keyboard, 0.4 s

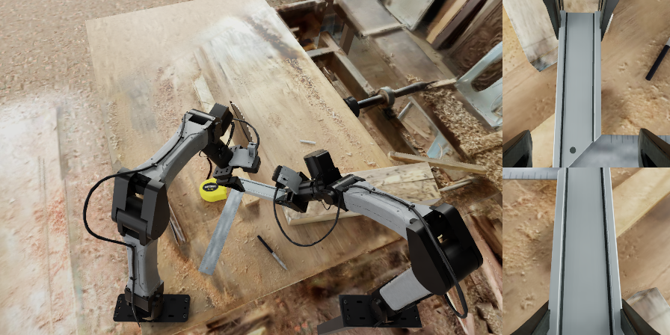R 86 809 406, -67 71 23, 31 -1 95, 40. L -20 757 436, 56 81 -18, -28 -2 -96, 69. Camera 908, 0 85 53, 100 0 0

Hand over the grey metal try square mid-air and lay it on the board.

R> d38 r4 s6 e7 x40 L> a24 r24 w8
